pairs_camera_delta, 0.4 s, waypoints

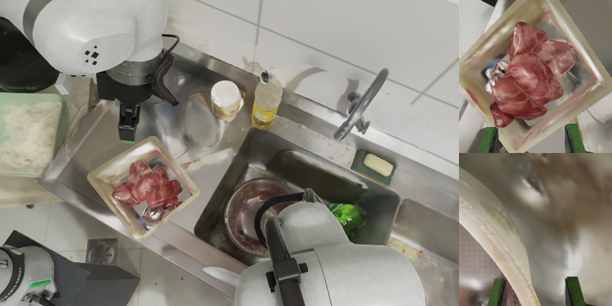R 168 320 1055, -28 12 95, 30 95 -4, 45. L -201 -50 652, -26 54 80, -5 -84 55, 50. Camera 1176, 0 -36 -93

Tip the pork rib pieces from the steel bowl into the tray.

R: position x=+10 y=-9 z=-50 rotation rx=-0.2 ry=-0.1 rz=-0.1 grip=+5 | L: position x=+0 y=-1 z=+0 rotation rx=+0.1 ry=+0.2 rz=+0.0 grip=+1
